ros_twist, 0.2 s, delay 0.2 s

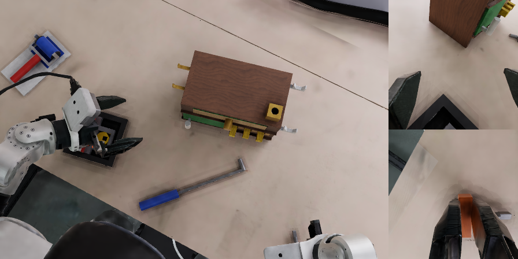R 176 -213 17, -22 16 -96, 78 62 -8, 13. L 233 161 52, 68 -61 -39, -55 -79 27, 82. Camera 146 -27 832, 17 10 -98, 50 -87 0

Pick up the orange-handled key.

right_twist: {linear: {x: 0.037, y: 0.128, z: 0.025}, angular: {x: 0.14, y: 0.25, z: -0.38}}
right_gripper: {position: 0.000}
left_twist: {linear: {x: 0.000, y: 0.000, z: 0.000}, angular: {x: 0.00, y: 0.00, z: 0.00}}
left_gripper: {position: 0.082}
